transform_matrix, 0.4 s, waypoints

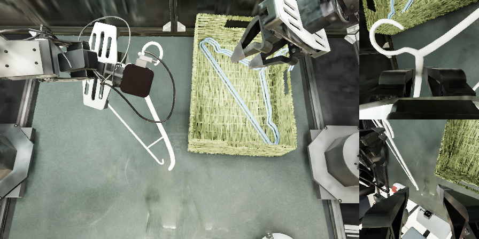R 124 -132 331, 1 61 -79, 9 -79 -61, 39. L 169 94 225, 41 -35 -84, -83 23 -50, 11. Camera -117 -18 710, 33 -1 -94, 1 -100 1
right matrix: 0.996 0.086 0.006 0.124 0.065 -0.789 0.611 -0.132 0.057 -0.608 -0.792 0.331; gripper: 0.039
left matrix: -0.372 -0.834 0.408 0.169 -0.906 0.231 -0.354 0.094 0.201 -0.502 -0.841 0.225; gripper: 0.011

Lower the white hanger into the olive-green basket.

right matrix: 1.000 0.017 -0.010 0.100 0.019 -0.729 0.685 -0.119 0.004 -0.685 -0.729 0.345; gripper: 0.040
left matrix: -0.733 -0.639 0.231 0.139 -0.623 0.497 -0.604 0.034 0.271 -0.587 -0.763 0.245; gripper: 0.000
